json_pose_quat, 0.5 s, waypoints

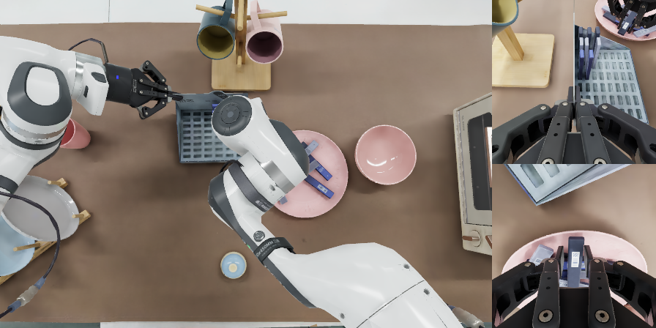R 549 -76 39, -7 -27 -96, 87 -48 7, 28. L 683 157 131, 1 -77 -63, -100 -1 0, 3. Camera 439 -1 854, 12 0 -99, -1 -100 0
{"right": {"position": [0.549, -0.076, 0.039], "rotation": [0.098, 0.855, 0.499, -0.100], "gripper": 0.028}, "left": {"position": [0.683, 0.157, 0.131], "rotation": [0.300, 0.643, -0.635, 0.305], "gripper": 0.003}}

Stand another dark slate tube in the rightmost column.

{"right": {"position": [0.549, -0.082, 0.035], "rotation": [0.107, 0.864, 0.482, -0.095], "gripper": 0.027}, "left": {"position": [0.683, 0.160, 0.127], "rotation": [0.301, 0.644, -0.637, 0.297], "gripper": 0.000}}
